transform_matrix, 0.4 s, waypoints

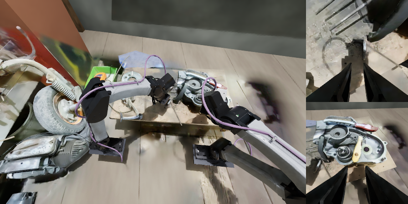R 220 -263 178, 69 -19 -70, -26 -97 1, 38. L 288 -12 88, 28 -18 -94, -53 -85 0, 26. Camera -81 -17 720, 48 9 -87, 9 -99 -5
right matrix: 0.676 -0.261 0.689 0.220 -0.176 -0.965 -0.193 -0.263 0.716 0.010 -0.698 0.178; gripper: 0.038
left matrix: 0.797 -0.534 0.282 0.288 -0.503 -0.845 -0.179 -0.012 0.334 0.001 -0.942 0.088; gripper: 0.026

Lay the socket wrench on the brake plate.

right matrix: 0.674 -0.262 0.691 0.220 -0.176 -0.965 -0.194 -0.263 0.717 0.009 -0.697 0.178
left matrix: 0.770 -0.577 0.272 0.286 -0.544 -0.817 -0.193 -0.029 0.333 0.001 -0.943 0.075
